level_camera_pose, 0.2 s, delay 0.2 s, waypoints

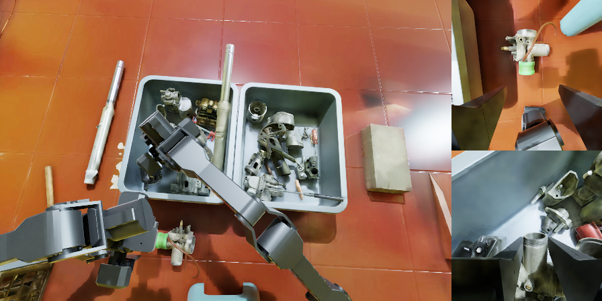R -179 705 256, -40 83 39, 71 1 71, 27. L -199 620 -12, 19 98 -10, -11 -8 -99, 66. Camera 784, 1 95 32, 100 -1 0
R455676314460583539571501571027 L450655247519598490489492401066

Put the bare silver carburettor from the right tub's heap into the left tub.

R455676314459582540571501571051 L450655247518598490490492401066
